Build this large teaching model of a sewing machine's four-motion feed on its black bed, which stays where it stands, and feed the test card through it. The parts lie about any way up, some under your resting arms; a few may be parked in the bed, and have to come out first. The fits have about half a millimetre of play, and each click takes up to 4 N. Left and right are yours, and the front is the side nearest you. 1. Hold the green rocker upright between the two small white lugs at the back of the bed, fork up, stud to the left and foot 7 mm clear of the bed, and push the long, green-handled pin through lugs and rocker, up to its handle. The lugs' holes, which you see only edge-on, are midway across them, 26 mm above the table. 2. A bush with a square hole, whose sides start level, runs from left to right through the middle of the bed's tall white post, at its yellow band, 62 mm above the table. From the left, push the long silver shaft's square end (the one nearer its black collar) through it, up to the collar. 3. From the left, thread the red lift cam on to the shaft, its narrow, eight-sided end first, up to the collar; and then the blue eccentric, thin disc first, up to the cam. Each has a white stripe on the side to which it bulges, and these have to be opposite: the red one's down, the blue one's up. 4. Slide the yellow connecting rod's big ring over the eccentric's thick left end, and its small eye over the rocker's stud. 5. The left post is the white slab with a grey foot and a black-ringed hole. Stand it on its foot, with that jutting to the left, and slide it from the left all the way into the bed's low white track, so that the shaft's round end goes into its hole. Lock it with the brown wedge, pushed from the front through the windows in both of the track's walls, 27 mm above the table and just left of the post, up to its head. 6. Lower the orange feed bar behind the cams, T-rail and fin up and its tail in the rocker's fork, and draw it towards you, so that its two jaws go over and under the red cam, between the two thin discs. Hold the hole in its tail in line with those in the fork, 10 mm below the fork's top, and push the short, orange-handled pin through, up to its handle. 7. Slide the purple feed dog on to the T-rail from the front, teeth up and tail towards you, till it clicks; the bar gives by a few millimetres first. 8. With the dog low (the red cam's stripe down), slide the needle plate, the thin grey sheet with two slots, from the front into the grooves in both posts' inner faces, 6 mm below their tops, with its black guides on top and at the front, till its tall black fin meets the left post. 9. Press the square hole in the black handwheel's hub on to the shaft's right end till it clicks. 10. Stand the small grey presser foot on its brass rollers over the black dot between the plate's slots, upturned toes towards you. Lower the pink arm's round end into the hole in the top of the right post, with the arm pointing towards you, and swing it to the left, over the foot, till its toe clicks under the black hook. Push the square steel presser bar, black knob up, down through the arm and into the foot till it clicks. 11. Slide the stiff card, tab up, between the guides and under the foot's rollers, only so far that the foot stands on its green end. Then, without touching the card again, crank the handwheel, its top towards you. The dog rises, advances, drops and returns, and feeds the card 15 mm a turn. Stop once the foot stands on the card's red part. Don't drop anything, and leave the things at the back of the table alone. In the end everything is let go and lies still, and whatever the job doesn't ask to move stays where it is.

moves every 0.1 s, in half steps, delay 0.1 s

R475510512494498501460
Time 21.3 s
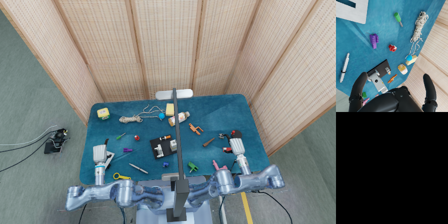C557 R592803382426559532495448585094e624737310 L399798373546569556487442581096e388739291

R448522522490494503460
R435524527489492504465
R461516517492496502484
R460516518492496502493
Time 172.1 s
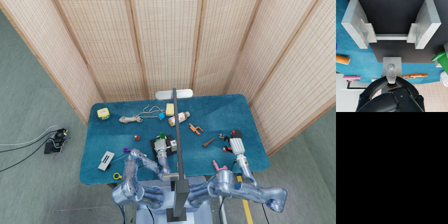C557 R592803382426559532495448585030e622743286 L495835389569570520471501596009e448763346

hold
L501500502
L503500501
L504500503
L504502503
L504502503
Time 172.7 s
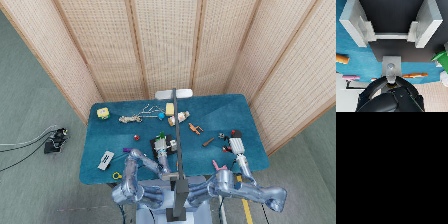C557 R592803382426559532495448585030e622743286 L496835389569570520471501596009e449764346

L500500500
L500500500
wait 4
L503500501
L504502500
L503502501
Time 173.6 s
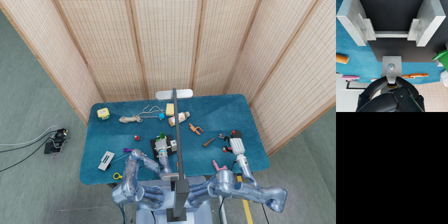C557 R592803382426559532495448585030e622743286 L497835389568570521470501596009e449764346

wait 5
L502500499
L501500497
hold
hold
hold
hold
L499500498500502500525
L500500500500500500525
L500500500500500500514
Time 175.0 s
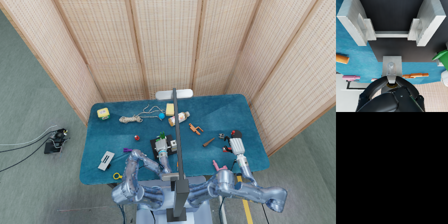C557 R592803382426559532495448585030e621743286 L497835389569570520471501596016e449764346

hold
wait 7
L479480496
L459460488
L466468496
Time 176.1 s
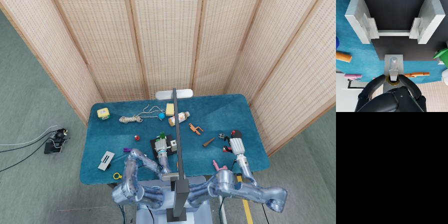C557 R592803382426559532495448585030e621743286 L495833388569570520472501596022e448763346

L487490501
hold
hold
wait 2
L478474501500504509522
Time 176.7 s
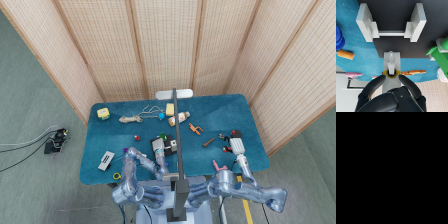C557 R592803382426559532495448585030e621743286 L492830388569570520471501596022e444760348

L455448502503508519522
L448446513507512528513
L457460517508514535500
L462476519508514535500
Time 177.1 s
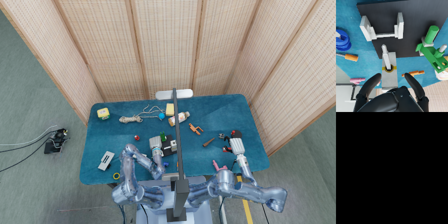C557 R592803382426559532495448585030e621743286 L483821389556581517480493598041e442753351

L464486518506516536500
L463492516506516536500
L464494518506516536500
L464498518506514536500
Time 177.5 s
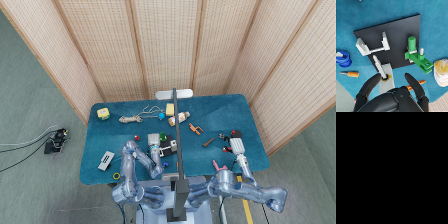C557 R592803382426559532495448585030e621743286 L477820392538591515492487599041e444749353

L465500519506514536500
L464502518506516536500
L464502518506516536500
L467502518506516536500
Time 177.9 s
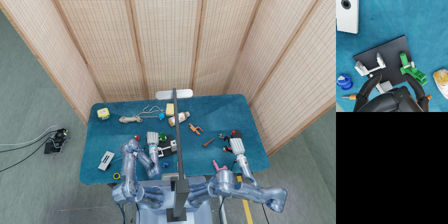C557 R592803382426559532495448585030e621743286 L469820395514598516507483598041e446746354

L469504517508516535500
L469506515506518536500
L468508516506518536500
L469508517505516534500
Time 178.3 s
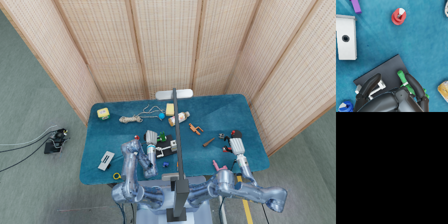C557 R592803382426559532495448585030e621743286 L461821399491597520523482596041e449747354

L469510515505516534500
L470512516506518536500
L469514515506518536500
L468516516506516536500e496526489
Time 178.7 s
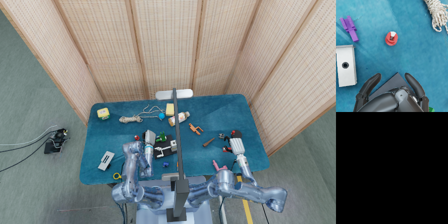C557 R592803382426559532495448585030e621743286 L453824403467590528539487591041e450750353

L467520514503516535500e490530487
L467532514503516535500
L468538513504516532500
L484530504502510520500
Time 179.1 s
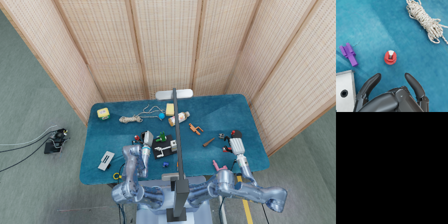C557 R592803382426559532495448585030e621743286 L446828406450580535550494586041e450755351

L490524506501506511500
L489524509502504508500
L485526506499504507500e477524483
L491522505500504504500e476520486
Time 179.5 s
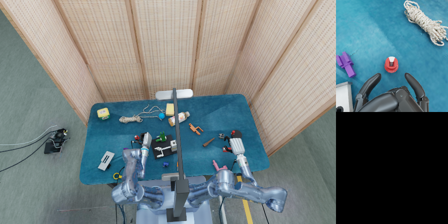C557 R592803382426559532495448585030e621743286 L442833407444574538554498584041e449761348

L492516507502502503500
L494512506
L497514502499502503500
L495512503499502503500
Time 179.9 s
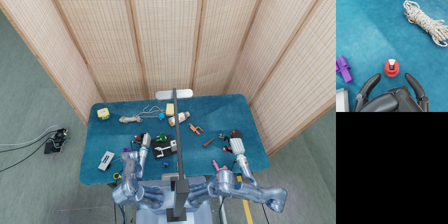C557 R592803382426559532495448585030e621743286 L440836409443572539555499583041e445764345

L495514503499502503500e483512489
L498510501e481510490
L500504500
hold
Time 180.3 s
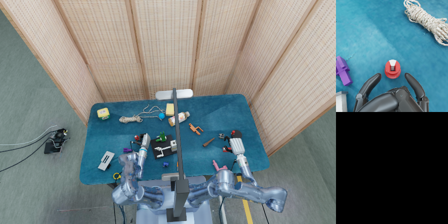C557 R592803382426559532495448585030e621743286 L439838409442571539556500583041e443766344

hold
hold
L497504504
L494508506501502502500
L493512504
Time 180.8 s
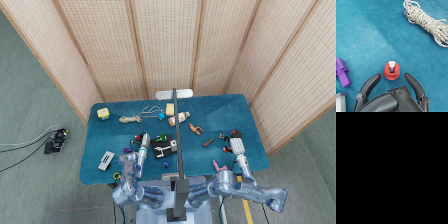C557 R592803382426559532495448585030e621743286 L438838410442571540556500583041e443766343

L495516503
L497512502
L497512502e483508489
L495512503e480508488
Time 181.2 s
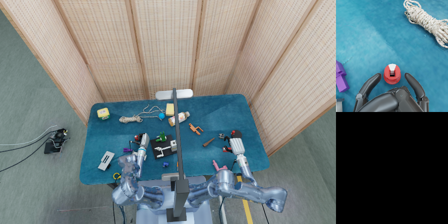C557 R592803382426559532495448585030e621743286 L437840411442570540557500582041e442768341

L491512505
L492510507500502500500
L498508501
L498508501
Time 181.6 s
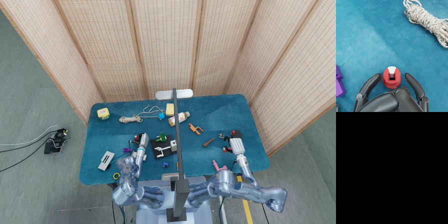C557 R592803382426559532495448585030e621743286 L435842412442570541557500582041e439770339

L496510505
L497510502
L502508499
L503504498e491502496
